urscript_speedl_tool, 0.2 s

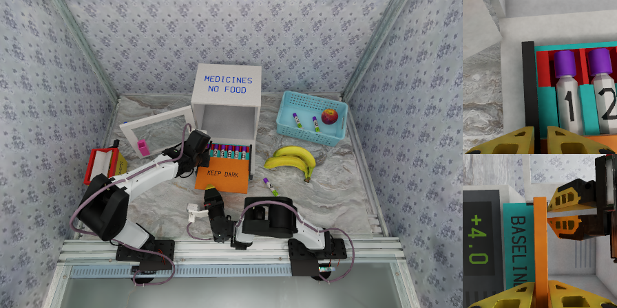R -82 875 363, -27 1 96, 0 -100 1, 6. L -121 856 497, 10 79 60, 99 -2 -15, 6. Camera 978, 0 86 50, 100 0 0

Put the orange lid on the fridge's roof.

speedl(in_tool([0.033, -0.002, -0.097, 0.02, -0.01, 0.00]), a=5) # right
rq_move(255) # right
speedl(in_tool([0.000, 0.000, 0.000, -0.03, 0.00, 0.03]), a=5) # left
rq_move(237) # left
